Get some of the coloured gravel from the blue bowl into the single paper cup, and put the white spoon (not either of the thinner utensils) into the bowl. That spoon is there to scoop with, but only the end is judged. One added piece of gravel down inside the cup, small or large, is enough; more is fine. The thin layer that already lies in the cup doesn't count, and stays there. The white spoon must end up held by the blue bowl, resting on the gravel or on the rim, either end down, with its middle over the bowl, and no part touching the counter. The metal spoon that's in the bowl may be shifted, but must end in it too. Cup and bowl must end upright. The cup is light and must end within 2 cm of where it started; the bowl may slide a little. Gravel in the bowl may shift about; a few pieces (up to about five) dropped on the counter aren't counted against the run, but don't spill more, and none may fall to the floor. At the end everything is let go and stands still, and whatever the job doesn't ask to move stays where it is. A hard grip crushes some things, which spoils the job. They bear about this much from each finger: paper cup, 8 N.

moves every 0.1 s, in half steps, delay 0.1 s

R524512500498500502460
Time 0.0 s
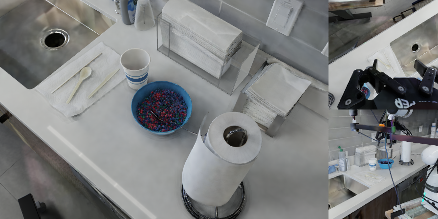C559 R397629369491597522465476591089e325553263

R548522499494498504460
R594542500490498508460
R634558499484496512460
R668570503480494516460
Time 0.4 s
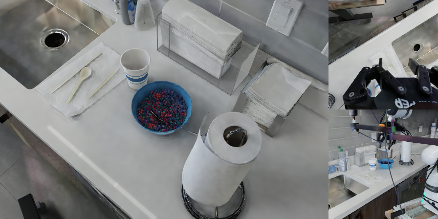C559 R403633368490597521466477591062e329551267

R688578508476492518460
R698584514476492520460
R702586516476492520461
R702586518476492520470
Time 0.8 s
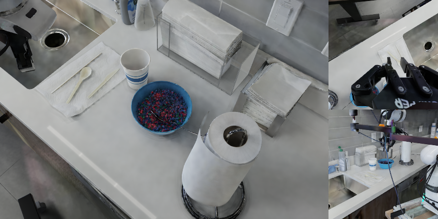C559 R426644366482598511466483592025e350544284

R702584516476492520480
R698582512474490522489
R698580508474490522500
R698578508474490522500
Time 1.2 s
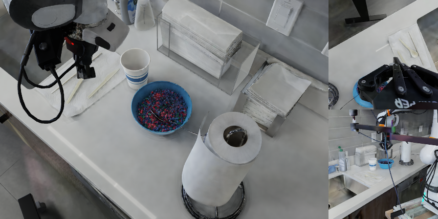C559 R453657367474597501465490593000e380548301

R700580508474492522500
R690582508476492518500
R684586509480494516500
R656584511488494508500
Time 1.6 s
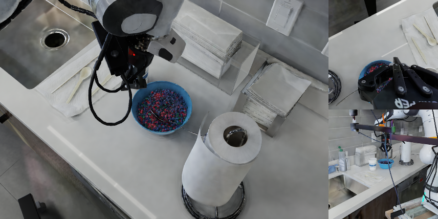C559 R478670367464593489463497593000e405564314

R634578513494496502500
R594560512
R558552505
R534528501496496502500
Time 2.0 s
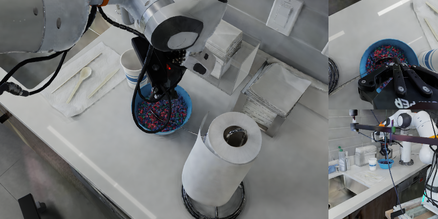C559 R494685368463592487463498593000e420584320

R522508496496496502500
R516494494496496500500
R512486492496496500500
R510486490496496500500
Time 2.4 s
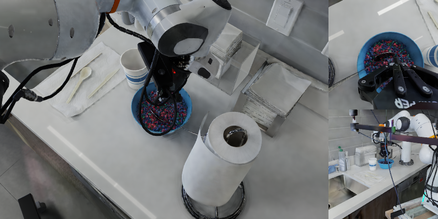C559 R496689369462592487463498593000e423589321

R508488490496496502500
R508492492
R506498496
R504502498
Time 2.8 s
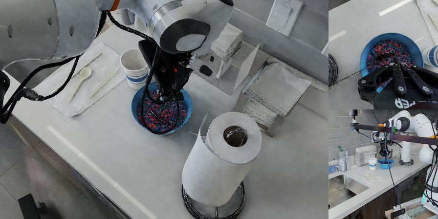C559 R497687368462591485462499592000e423590321

R502504498
hold
hold
hold
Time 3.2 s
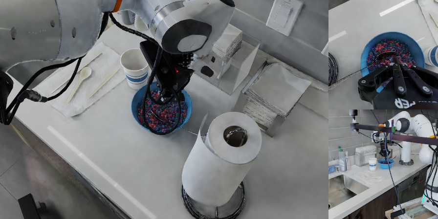C559 R498687368462591484461500592000e424591322

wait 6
R496514498500498500500
R496528496
R496540496
R496546496500496498500
R500540498
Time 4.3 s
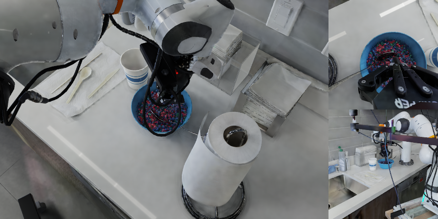C559 R497689368461591484461499592000e424591322

R502536500
R504530502
R504528502
R504530502
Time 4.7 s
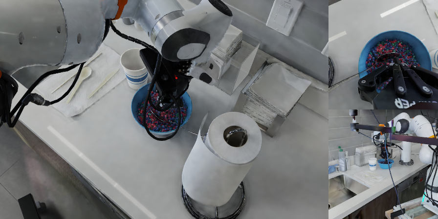C559 R496693367461591483460500591000e424593322

R504532502
R504532504
R504526504
R504520504
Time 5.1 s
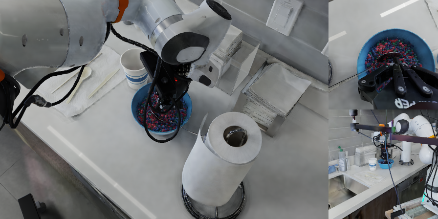C559 R496695367461591483459499591000e425594322

R504516504
R504512504
R502510502
R500508502
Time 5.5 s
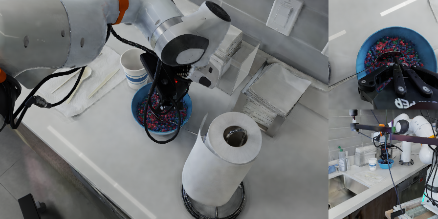C559 R497697367462591484459499591000e425594322

R498508500
R498508500
R496508498
R496508498
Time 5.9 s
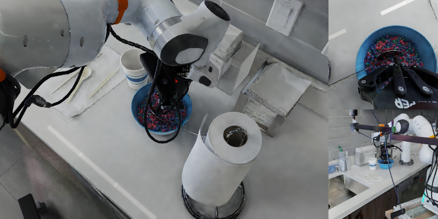C559 R497697368463591484459500591000e425594322

R496508498
R496508498
R498506498
R498506498
